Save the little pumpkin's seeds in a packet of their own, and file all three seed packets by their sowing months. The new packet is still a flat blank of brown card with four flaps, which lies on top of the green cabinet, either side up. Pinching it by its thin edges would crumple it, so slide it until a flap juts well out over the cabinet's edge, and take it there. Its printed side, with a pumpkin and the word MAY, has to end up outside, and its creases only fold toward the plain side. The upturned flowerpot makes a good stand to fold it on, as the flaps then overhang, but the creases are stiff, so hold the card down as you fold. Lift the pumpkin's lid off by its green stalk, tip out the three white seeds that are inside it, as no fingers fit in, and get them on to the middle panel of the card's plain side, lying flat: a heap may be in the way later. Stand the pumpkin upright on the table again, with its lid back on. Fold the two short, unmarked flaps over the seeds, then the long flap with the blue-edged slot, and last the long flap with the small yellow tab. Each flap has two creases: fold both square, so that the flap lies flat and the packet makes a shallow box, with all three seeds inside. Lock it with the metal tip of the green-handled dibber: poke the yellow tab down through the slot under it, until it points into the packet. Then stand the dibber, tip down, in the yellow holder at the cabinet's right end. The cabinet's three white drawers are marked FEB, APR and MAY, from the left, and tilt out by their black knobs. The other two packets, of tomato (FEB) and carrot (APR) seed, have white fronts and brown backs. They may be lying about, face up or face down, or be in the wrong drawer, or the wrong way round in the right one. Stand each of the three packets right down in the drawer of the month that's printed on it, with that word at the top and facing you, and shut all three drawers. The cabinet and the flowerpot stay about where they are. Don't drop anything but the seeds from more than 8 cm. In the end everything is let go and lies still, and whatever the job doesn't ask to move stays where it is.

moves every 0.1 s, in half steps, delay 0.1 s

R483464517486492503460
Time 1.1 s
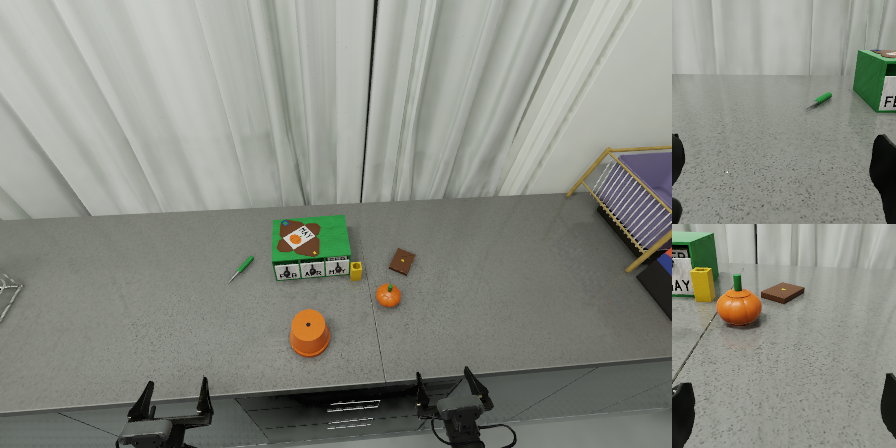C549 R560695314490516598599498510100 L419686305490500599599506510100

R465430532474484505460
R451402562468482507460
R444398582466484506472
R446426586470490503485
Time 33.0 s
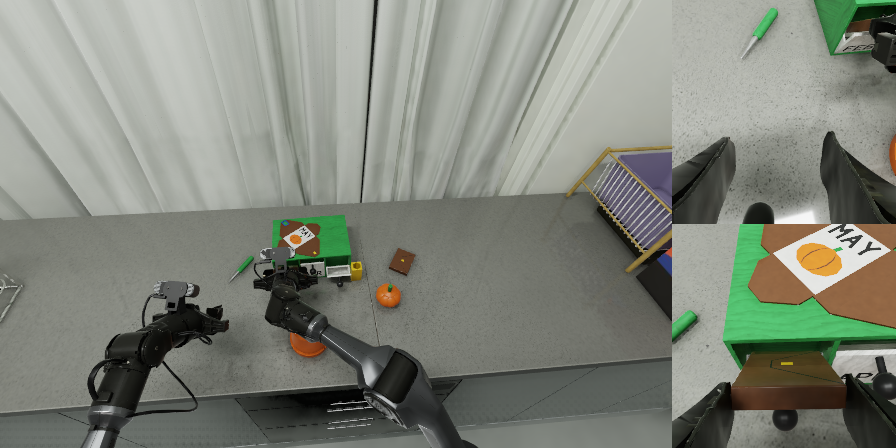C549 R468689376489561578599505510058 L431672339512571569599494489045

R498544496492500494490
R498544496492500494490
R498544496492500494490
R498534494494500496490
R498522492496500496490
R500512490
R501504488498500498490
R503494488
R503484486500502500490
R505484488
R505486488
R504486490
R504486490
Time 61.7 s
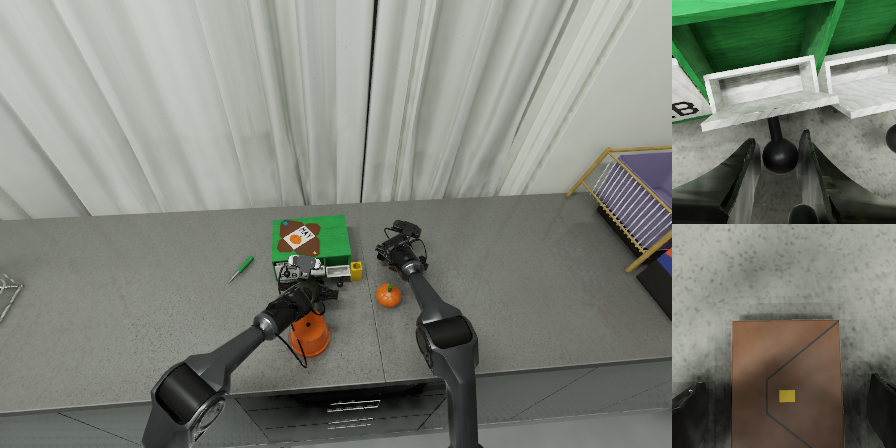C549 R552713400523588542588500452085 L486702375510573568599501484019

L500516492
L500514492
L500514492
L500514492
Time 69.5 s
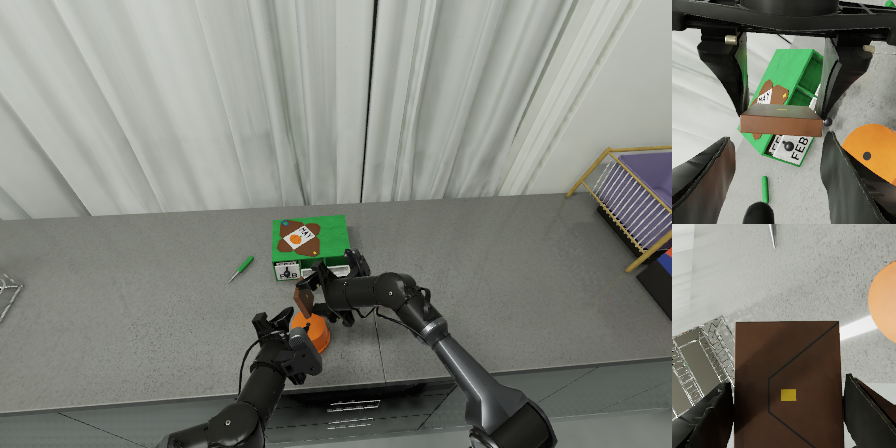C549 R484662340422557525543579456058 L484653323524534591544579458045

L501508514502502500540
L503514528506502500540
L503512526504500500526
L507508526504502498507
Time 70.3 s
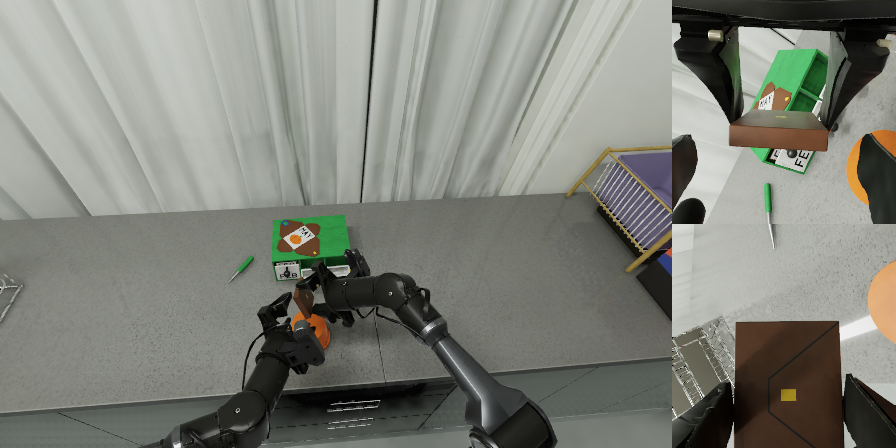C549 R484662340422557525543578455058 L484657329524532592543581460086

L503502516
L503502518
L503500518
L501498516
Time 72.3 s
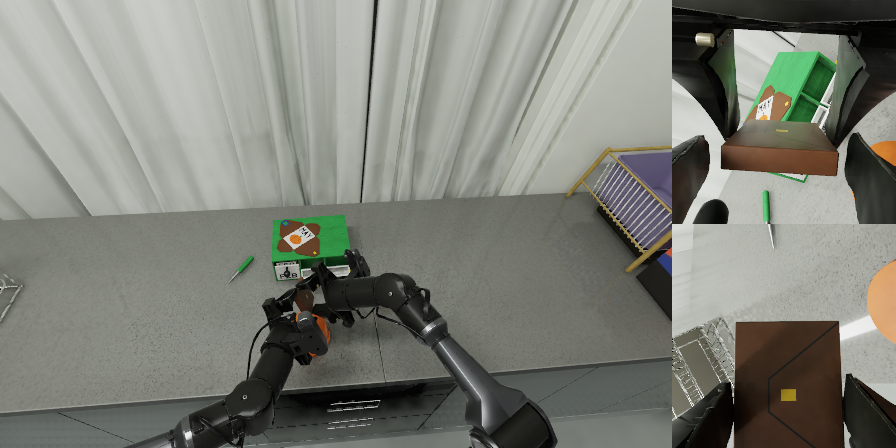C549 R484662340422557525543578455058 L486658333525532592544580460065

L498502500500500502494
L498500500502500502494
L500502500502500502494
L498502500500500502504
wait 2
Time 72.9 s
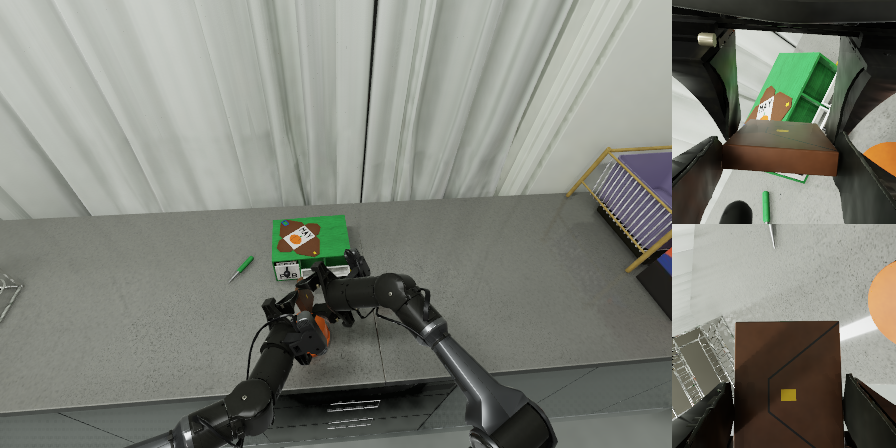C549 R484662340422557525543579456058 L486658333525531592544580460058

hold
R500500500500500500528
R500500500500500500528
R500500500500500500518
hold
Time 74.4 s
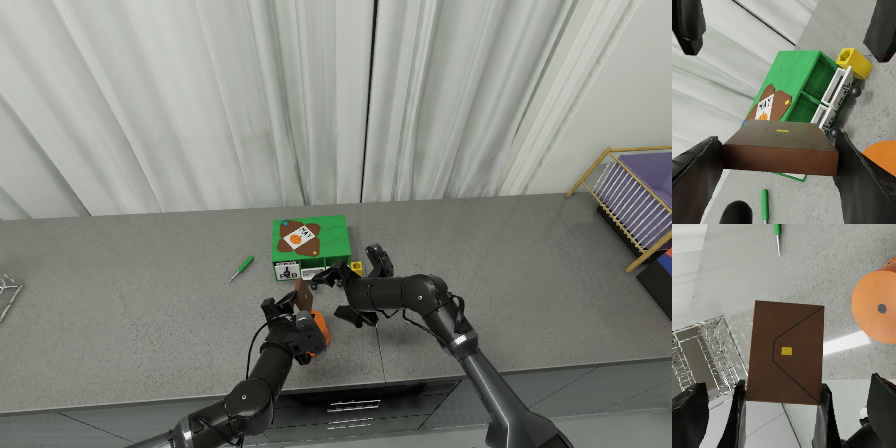C549 R496654336424558530548581466085 L485658334524532592547579460058

R564522509535492468500 L506524542482480465500
R564520511537492468500 L506526542480480463500
R565520513537492468500 L508526542480480463500
R565520513537494468500 L508524542480480463500
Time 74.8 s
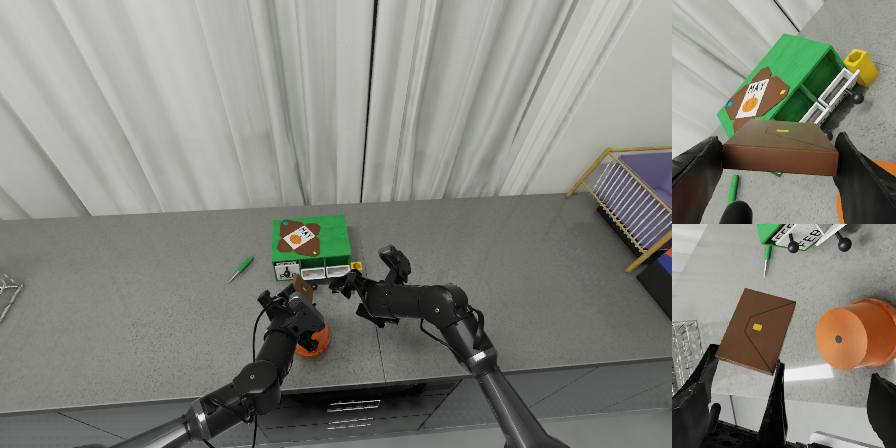C549 R506655336431561538561578486085 L484661341518537591567563461058

R565518517539494468500 L508524542482480463500
R565516519539496468500 L508524542482480463500
R565516521539496468500 L508522540482480461500
R565516521539496468500 L508520540482480461500
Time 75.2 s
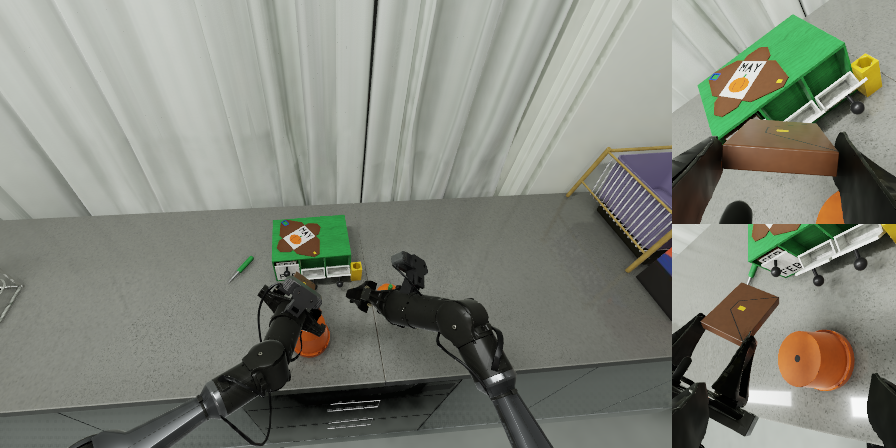C549 R516656335438562548573568507085 L483665348513544589583544466058

R567516521539496468500 L508518540482482461500
R567516523539494468500 L510518540482482459500
R565516523537494470500 L512518541482482459500
R543514522525498481500 L514516541484482459500
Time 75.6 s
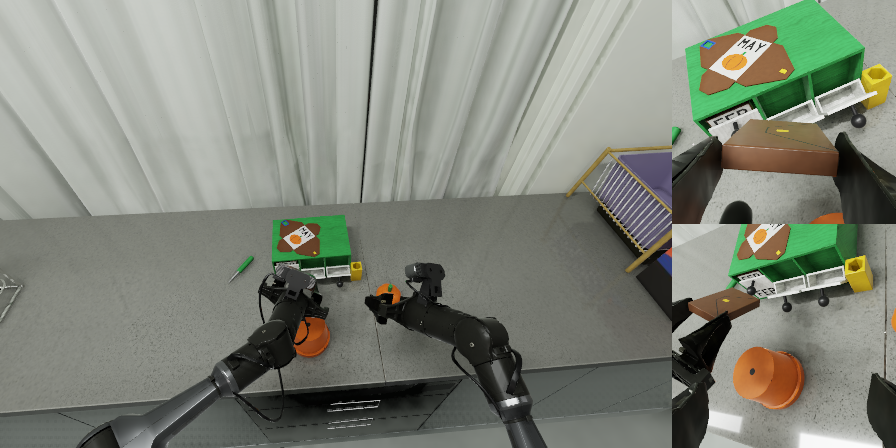C549 R527657336445559559582552525085 L482669356510551586594523475058

R523512519510500490500 L514514541484482459500
R509510520 L514512541484484457500
R507510520 L516510541484484455500
R505512518 L516512537488486459500
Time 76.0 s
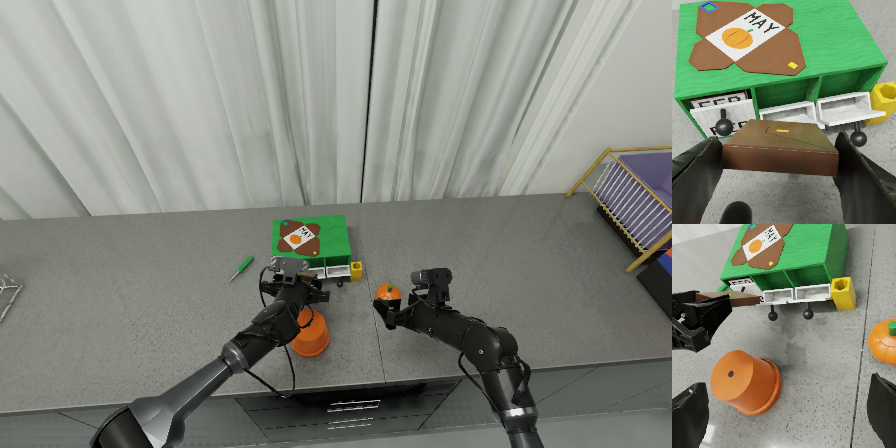C549 R530657336446556563584544532085 L481674363508558581599502488058

R505512518 L519512533492490466500
R505510518 L519510529495494470500
R503510514 L521498523499498476500
R502506510 L521494515503502482500
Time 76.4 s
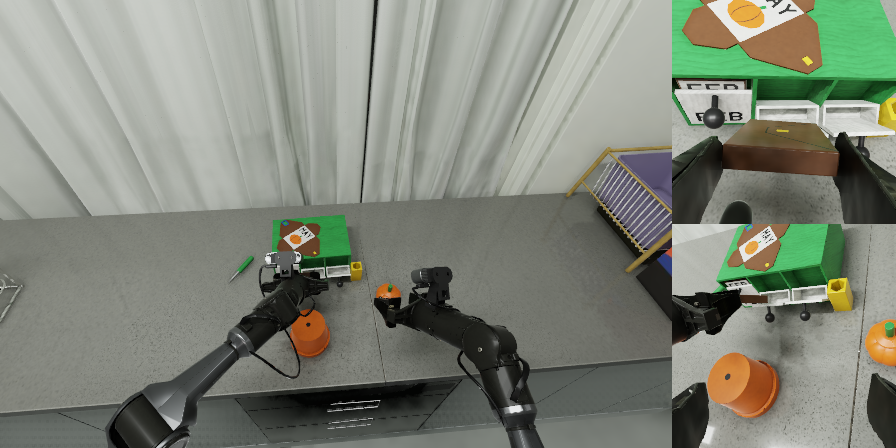C549 R530658337447557563584545530085 L480680368508564576599488499058

R500502504 L522492511507504486500
L522492509507506486500
L520496509507506488500
L518500509506506492500
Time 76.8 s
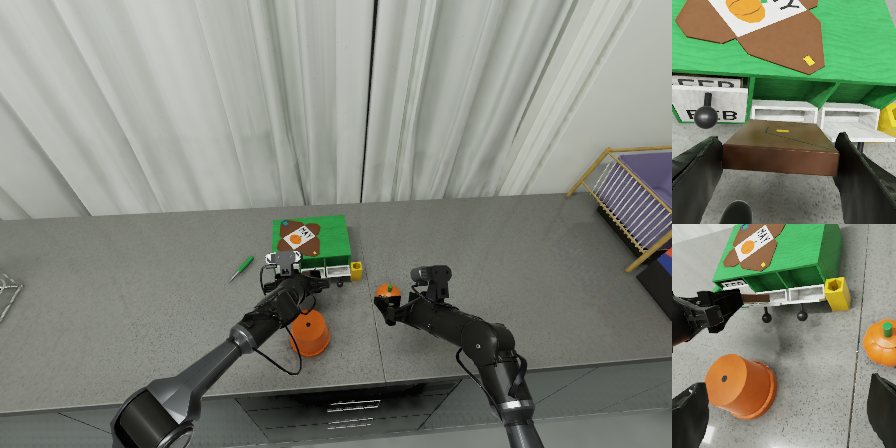C549 R531658338448557563584545530085 L480682369509564576599484501058

L516500509506506492500
L516494507506506492500
L516488505506508492500
L516484503506508492500
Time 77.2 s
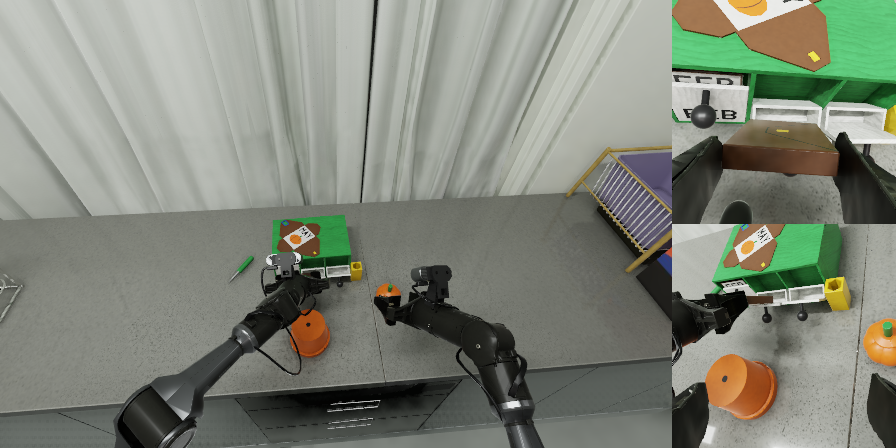C549 R531658338448557563584545529085 L480684370509564576599484501058

L516482501506508492500
L518482501504506492500
L518482501504506492500
L514482501504506494500
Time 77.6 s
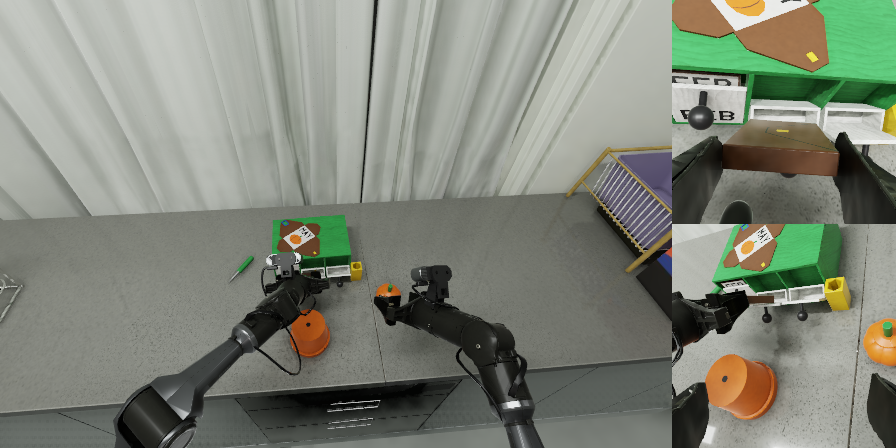C549 R531658338448557563584545529085 L481684371510563577599483501058

L512484501504504494500
L506486500
L502488500
L500490498
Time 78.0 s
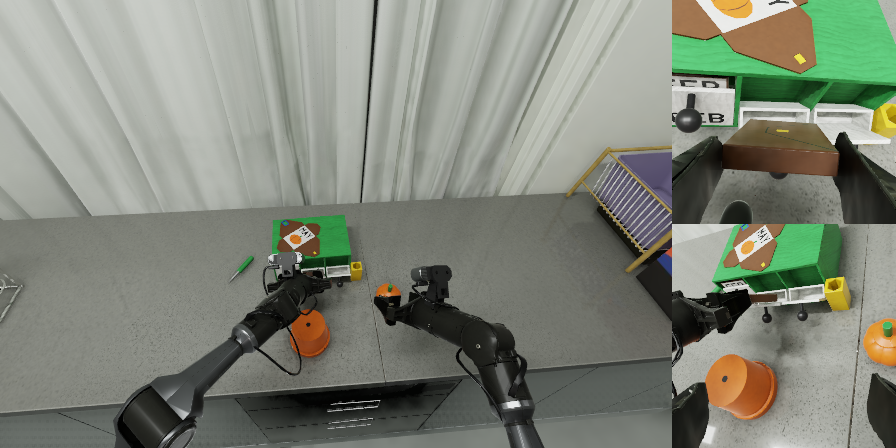C549 R531658338448557563584545529085 L482684371513562577598481498058

L500494500
hold
hold
hold
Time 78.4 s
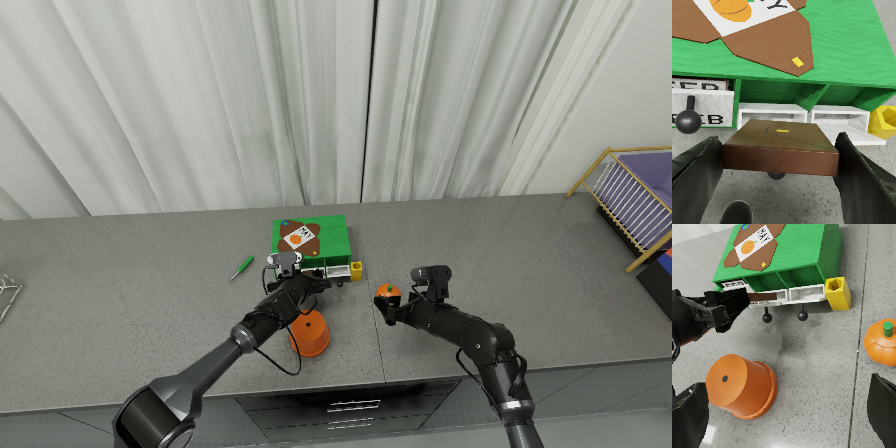C549 R530658338448557563584545529085 L482683371514562577598481498058

L500506498
L500512496500498502500
L500518496500496502500
L498522494500494504500
L500526498
L502528504
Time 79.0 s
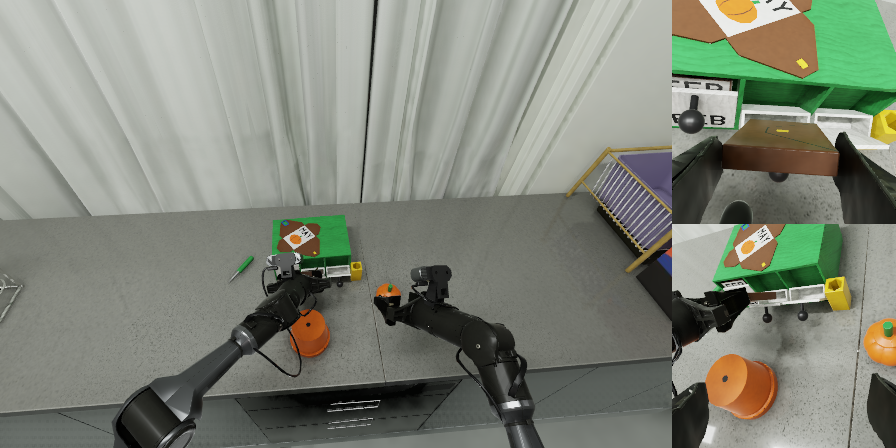C549 R530658338448557563584545529085 L482683371512561579598480500058

L500530508
L500534510
L497532512
L497532512
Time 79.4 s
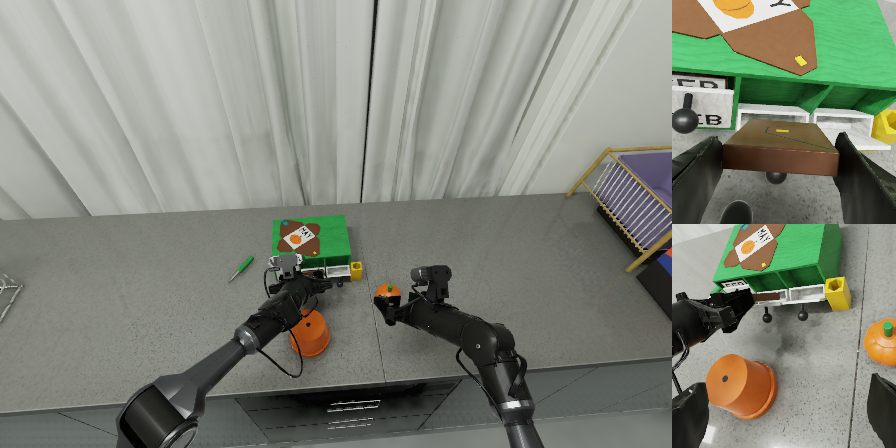C549 R530658338448557563584545529085 L483685372512560579598480500058

L488528507
L480524505
L482526505498498506500
L486526507498498508500
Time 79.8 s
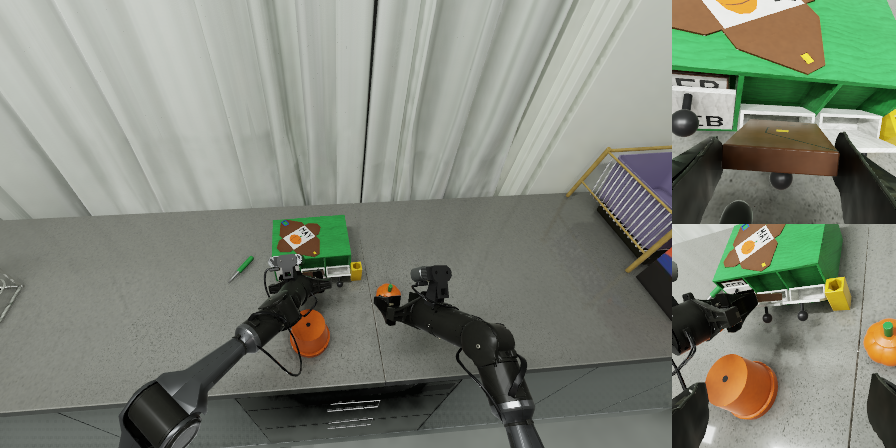C549 R530658338448557563584545529085 L482687373512561579598480500058

L494522506498496510500
L498524506495492512500
L502526510495486520500
L503526512497482526500
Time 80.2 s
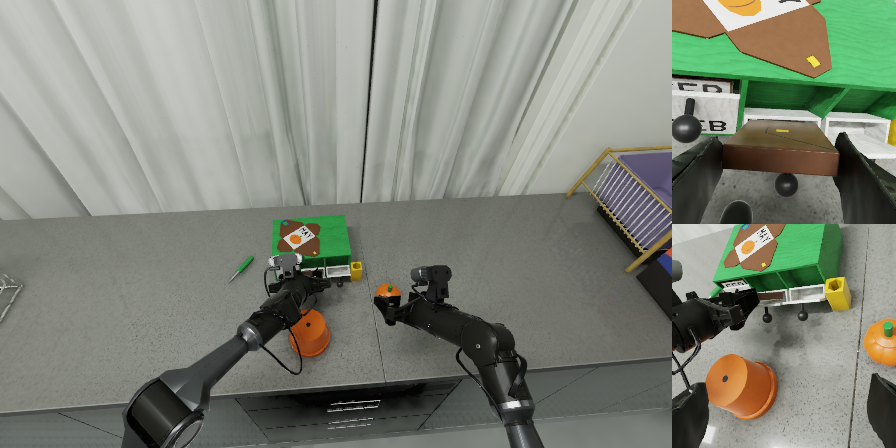C549 R530658338448557563584545529085 L482688375510560579598482501058

L504526510497482526500
L502524508499484522500
L500520506499486520500
L500518506499486518500
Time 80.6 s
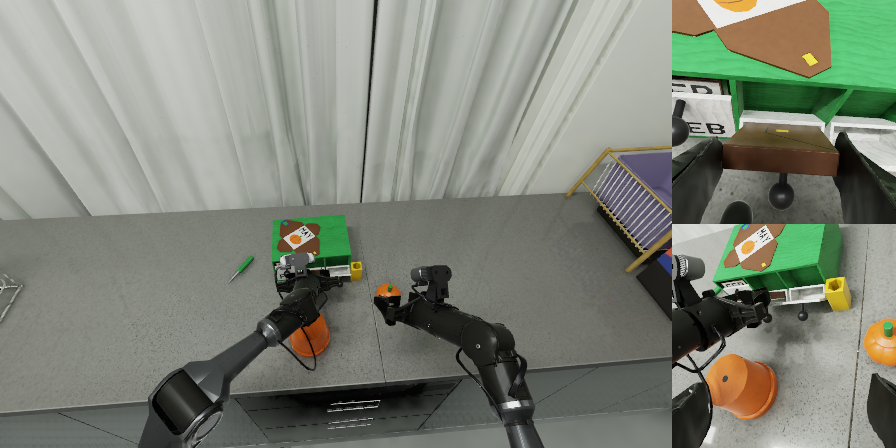C549 R530658338448557563584545529085 L484691377498561579599492508058

L502516506499488518500
L500514502501490516500
L498510500501492512500
L496506498502494510500
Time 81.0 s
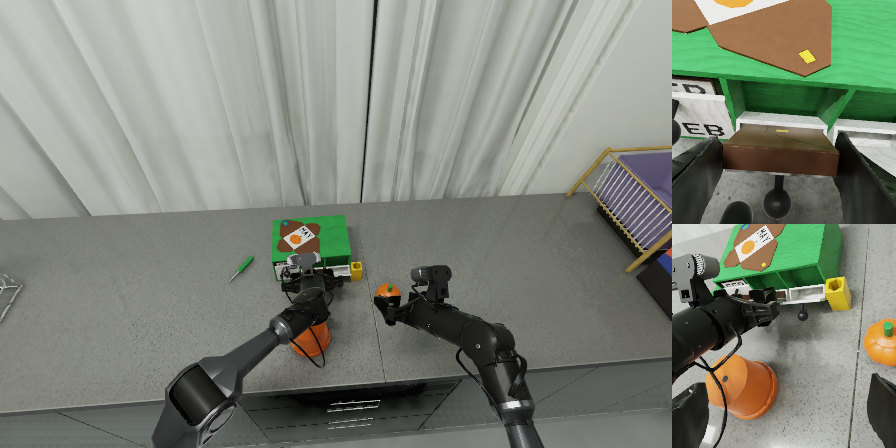C549 R530658338448557563584545529085 L485693378491561579599497513058

L496504496500496508500
L496504494500498508500
L496504496500498508500
L496504496500498508500
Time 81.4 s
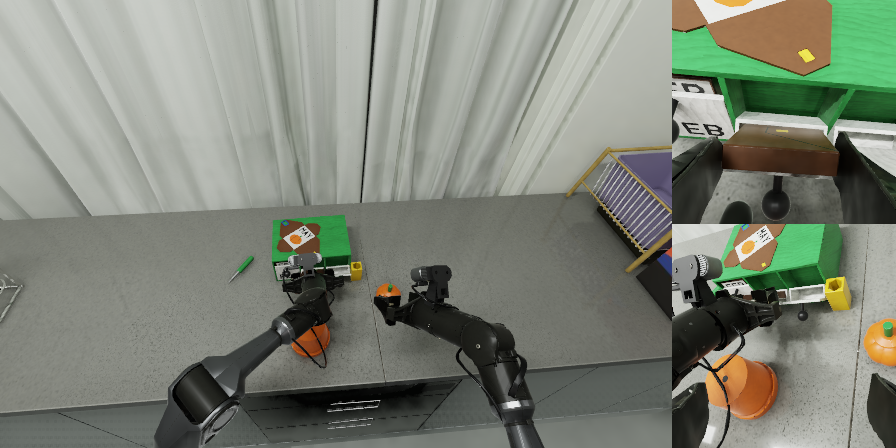C549 R530658338448557563584545529085 L485693378490561579599499514058

L494504496500498506500
L494502498
L494502500
L494502500
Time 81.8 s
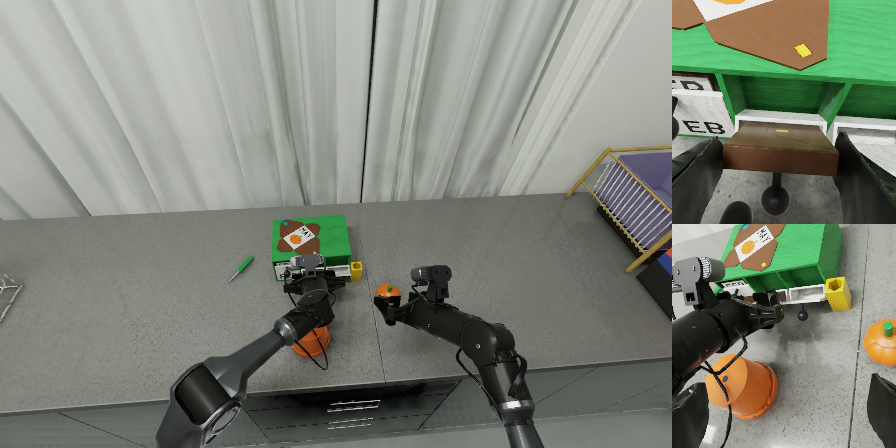C549 R530658338448557563584545529085 L486693378489560579599501514058

L494502500
L496502500
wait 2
L498502500500500500514
L498502500500500500512
L498500500500500500506
hold
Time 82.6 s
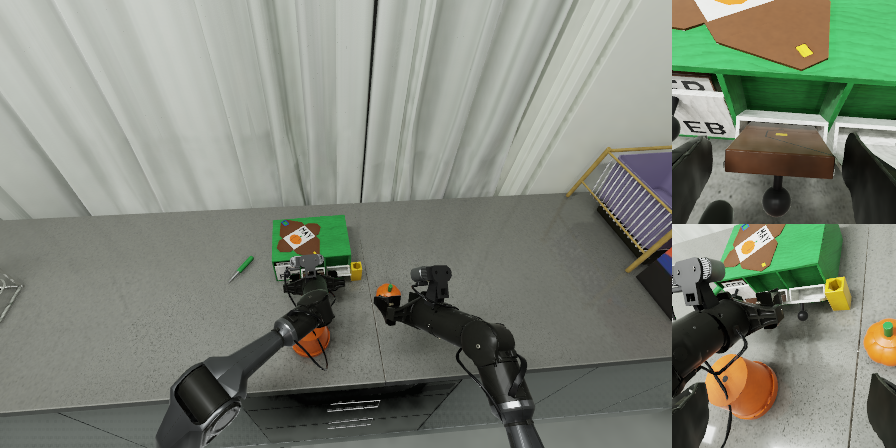C549 R530658338448557563584545529085 L485693378488560579599501514069

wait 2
L501488480
L504478462498502500500
L506472456
L505490468498506498500
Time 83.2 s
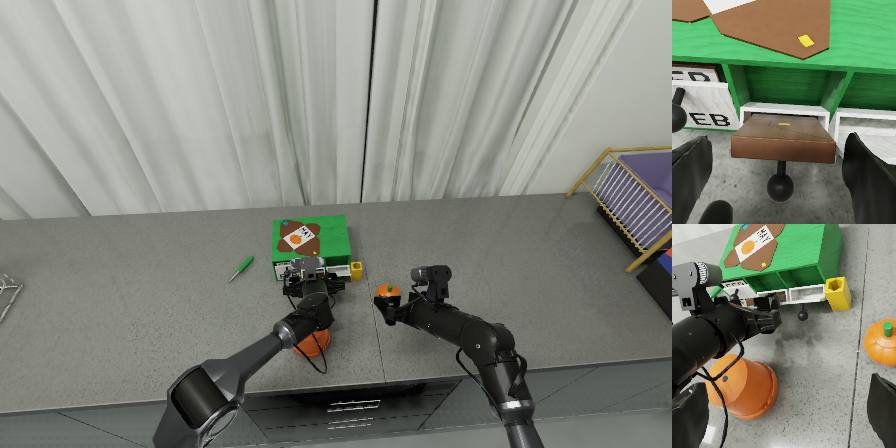C549 R530658338448557563584545529085 L486692375488561579599502513069

L503512482496510498500
L500524492494512498500
L504522496496512496500
L504516498496510496500
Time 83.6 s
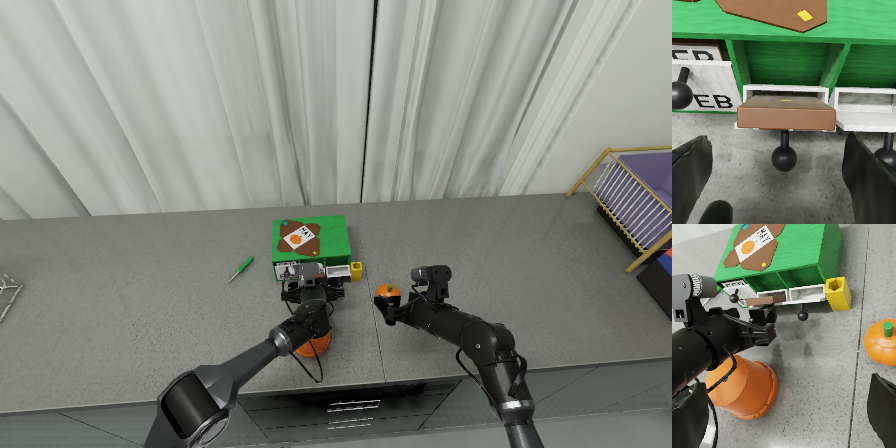C549 R530658338448557563584545529085 L485694371491562578600502509069

L504514500496510496500
L504512500498510496500
L502514500498510496500
L504510500498508496500
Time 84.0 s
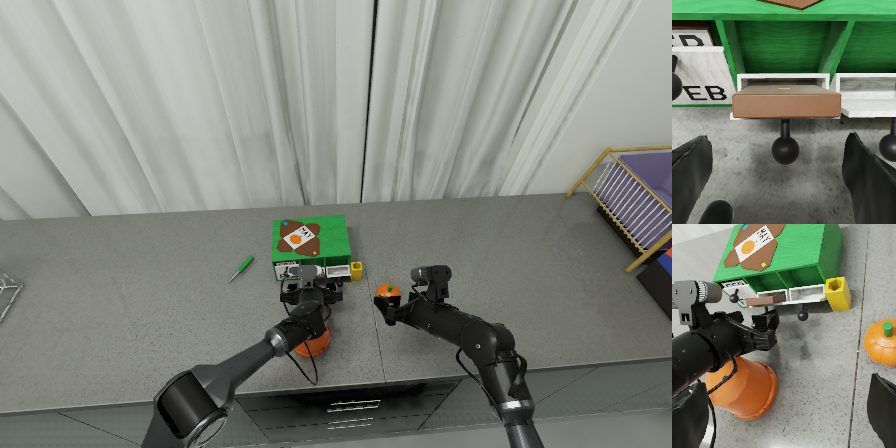C549 R530658338448557563584545529085 L485697371495564577600502505069

L504502502498506498500
L504496502
L504496500
L504496500
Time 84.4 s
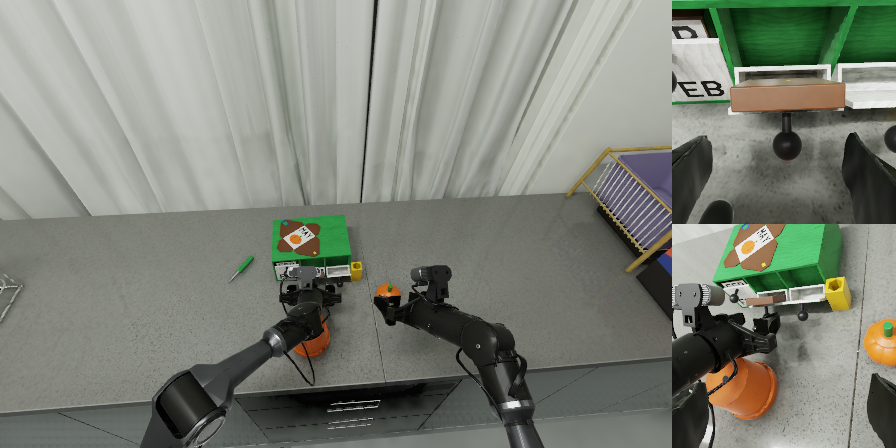C549 R530658338448557563584545529085 L485699371497565576600502502069

L504496500
L504496500
L504498500
L502498502
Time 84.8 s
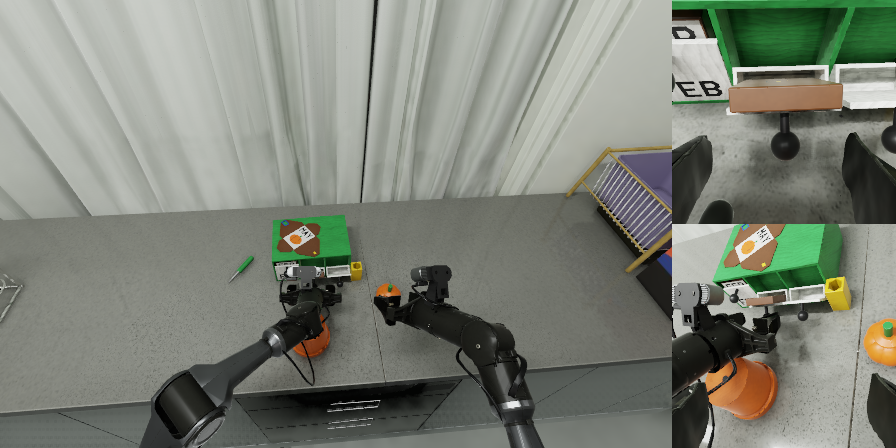C549 R530658338448557563584545529085 L485698371498565576600501502069

hold
hold
hold
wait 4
L502498500500500500467
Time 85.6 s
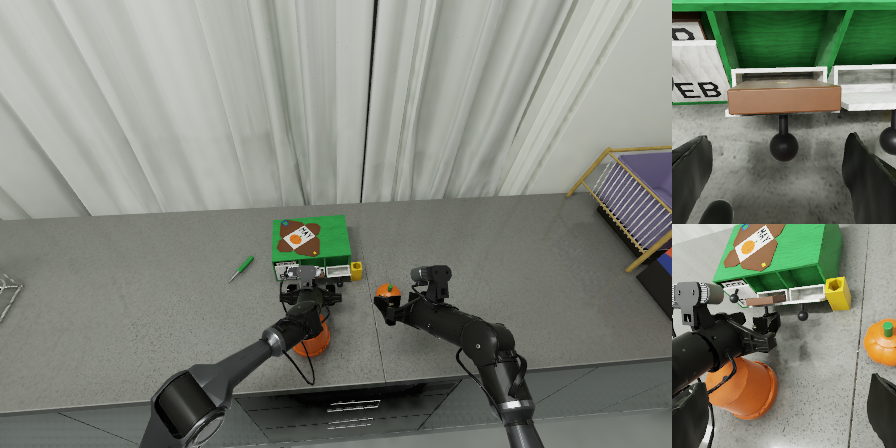C549 R530658338448557563584545529085 L486698371498565576600501502069

L502498500500500500467
L501512516500500500482
L501526532
L501528528
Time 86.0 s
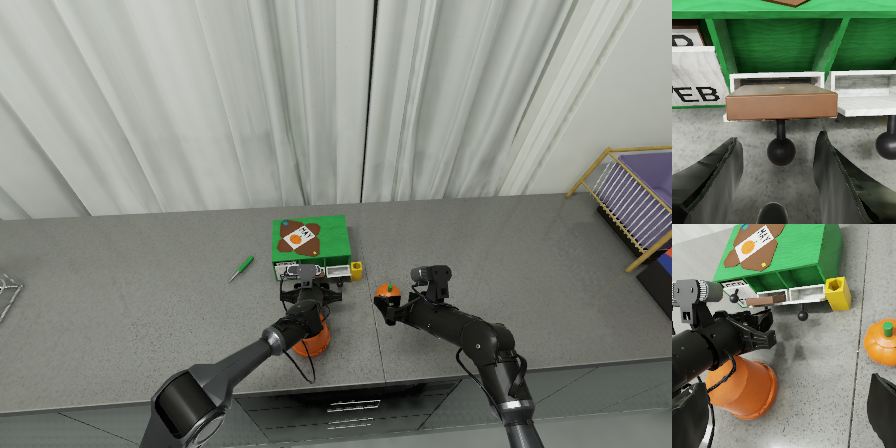C549 R530658338448557563584545529085 L486698372499564577600500502037

L499518532
L498512536
L496514536
L499520528
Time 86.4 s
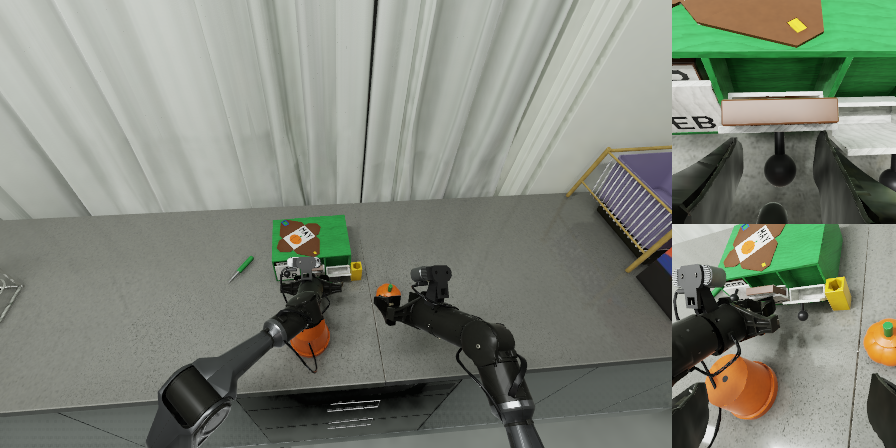C549 R530658338448557563584545529085 L485696378499563578600499502037

L499522522
L499520518
L497516516
L497502516500500500500
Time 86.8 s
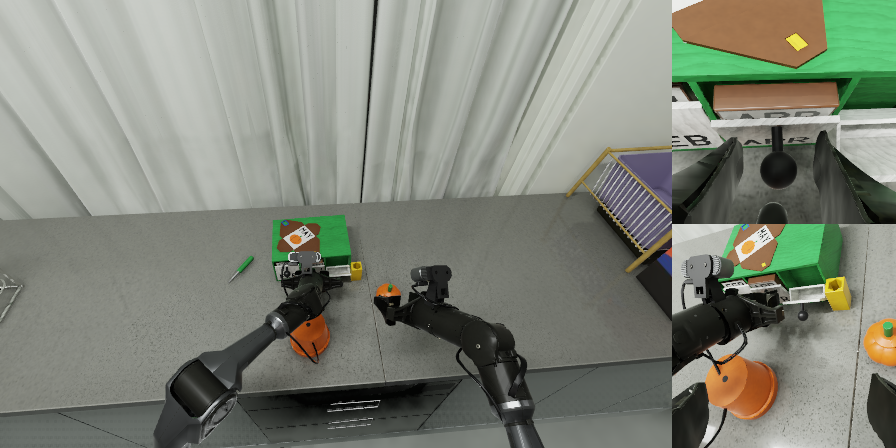C549 R530658338448557563584545529085 L486698381499564576600500501037

L495498516
L495496516
L495498512
L496498508
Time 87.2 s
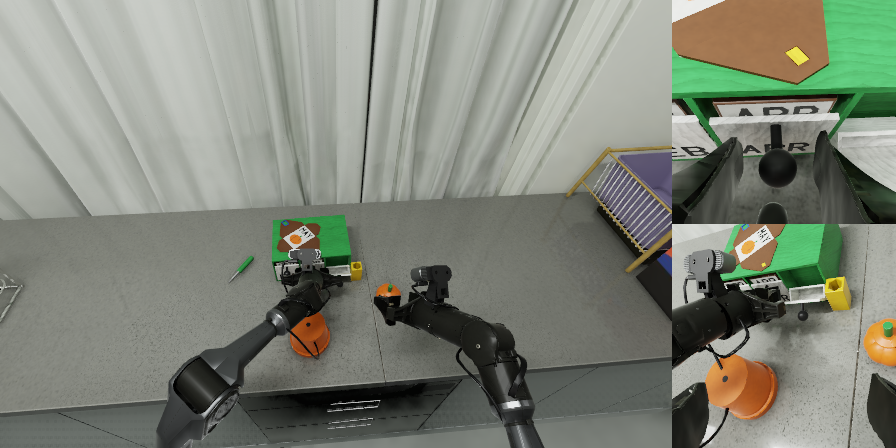C549 R530658338448557563584545529085 L485698383499564576600500501037

L498500506
L498500506
L498500506
L498500506
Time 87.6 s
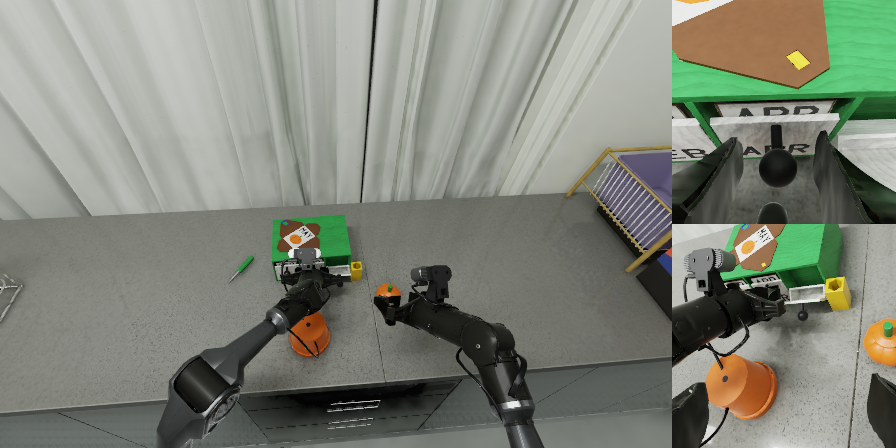C549 R530658338448557563584545529085 L485698384499565576600499501037

L498500504
L498500504
R483506523504500496483 L498484494
R466514547506500494483 L497468484
R455520566508500492491 L497454474
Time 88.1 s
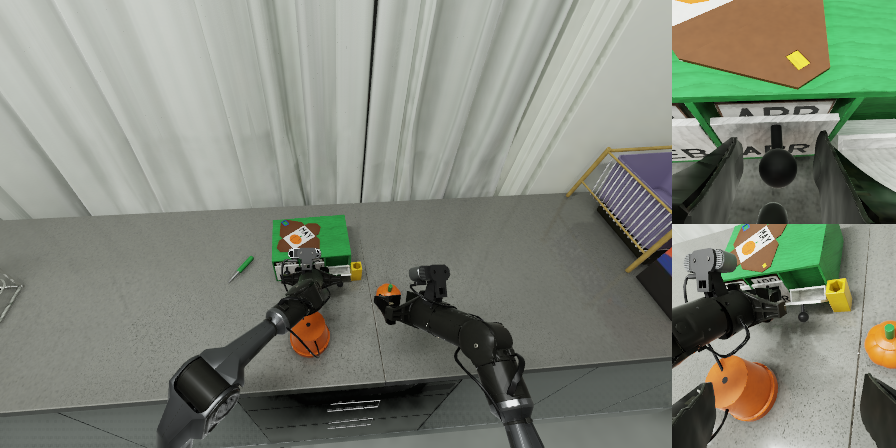C549 R529659339448557563585544530073 L485698384499565576600500501037

R468516555506502494500 L499454474
R467512557508502494500 L497454468
R463510560510502492500 L496454462
R457510568512502493500 L496452454496500498500
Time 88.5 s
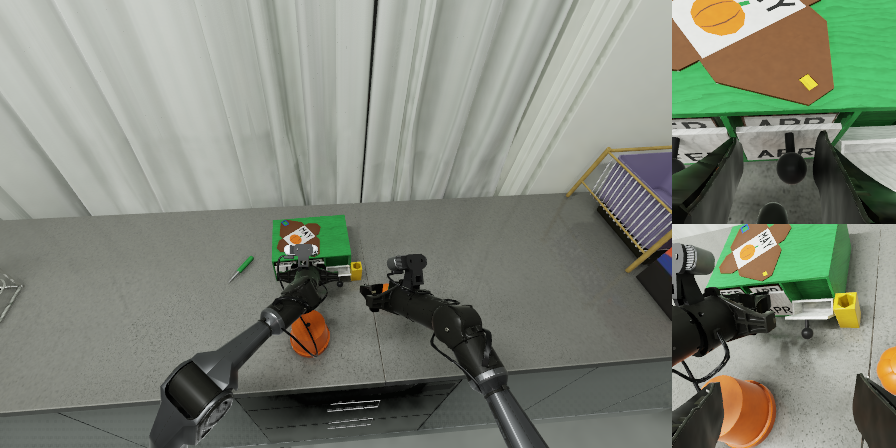C549 R522663349449558563586540532069 L483691382498564577600501502037

R470506553510502494500 L500466460
R470502553512502493500 L482478459492502500500
R465500559514502493500 L464484458492504500500
R459500568516502491500 L450486456490504500500
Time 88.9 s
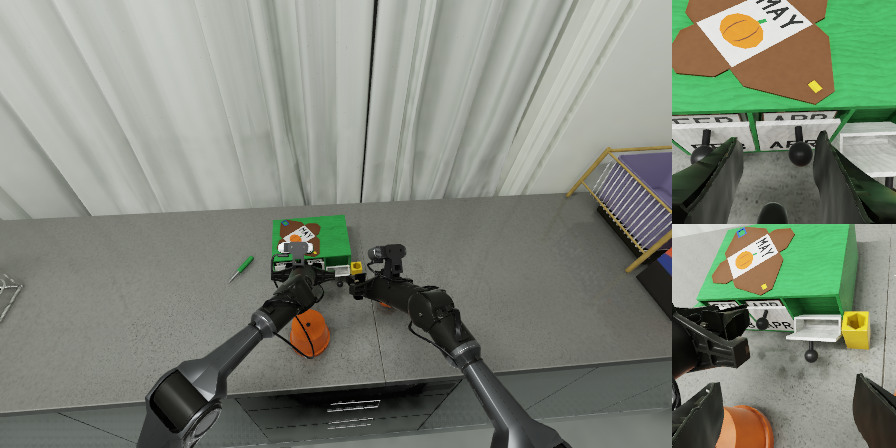C549 R514667358451559564587537532069 L480684377498565576600501502037

R470494551514500493500 L459490468492502498500
R470492551514500493500 L461492468492504498500
R465488557516500493500 L455492466492504498500
R459488566518500493500 L450492462490506498500
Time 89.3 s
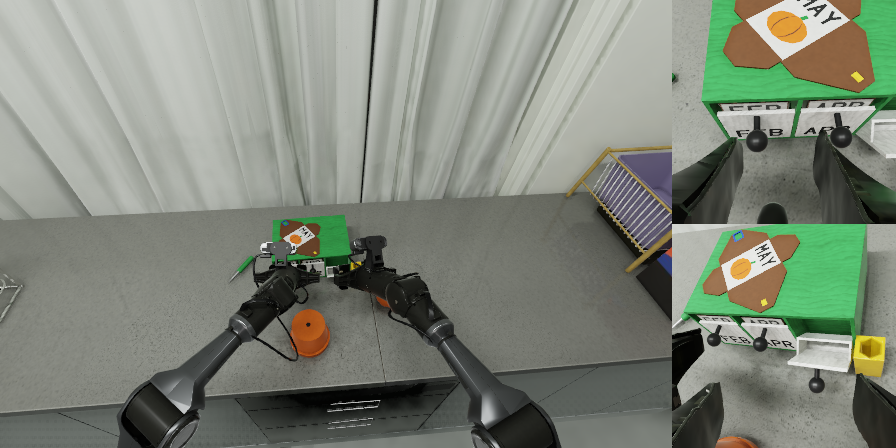C549 R507672367453560565588532533069 L471681373498568574600501502037

R472482549518500495500 L465494470492504496500
R472478549518500495500 L467496471492506496500
R468474555520500493500 L461498468492506496500
R459474564522500493500 L454496464490506498500
